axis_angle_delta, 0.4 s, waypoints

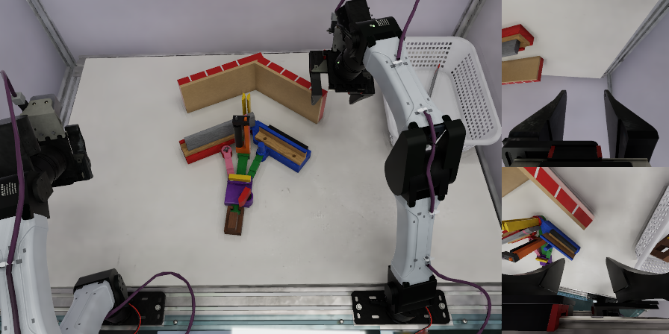R 442 -181 166, 35 18 -92, 10 -98 -15, 88. L 227 355 249, 76 11 -64, -14 99 -1, 52. Camera -177 -14 929, 50 3 -87, 0 -100 -3

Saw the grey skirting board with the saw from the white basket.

right position: -1.9 5.6 2.5; rotation: 0.47 -0.42 0.77 9.0; gripper: 8.8
left position: -3.1 2.0 0.2; rotation: 0.00 0.04 1.00 11.6; gripper: 5.2
